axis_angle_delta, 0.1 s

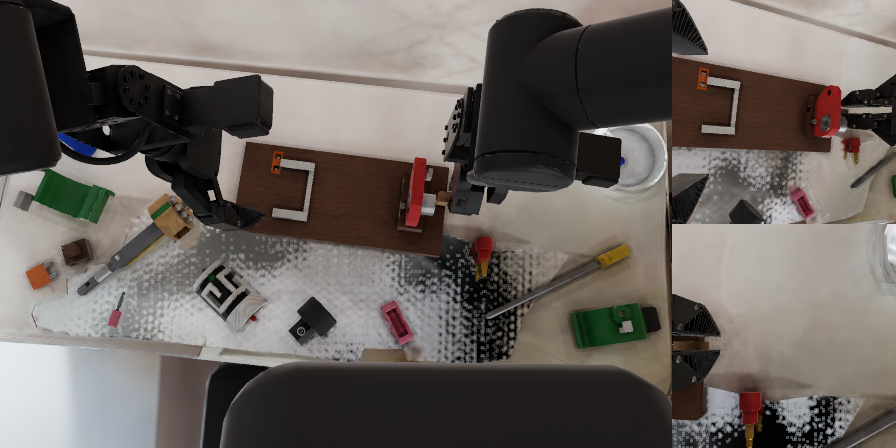R 354 -100 32, 0 0 -100, -100 5 0, 13. L 340 137 119, 3 -49 -87, -100 -7 0, 100. Camera 135 36 855, 21 2 -98, 9 -100 0

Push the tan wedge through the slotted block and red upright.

right position: 0.1 0.8 0.1; rotation: 0.93 -0.22 0.29 0.3; gripper: 0.0
left position: 0.0 0.0 0.0; gripper: 10.0
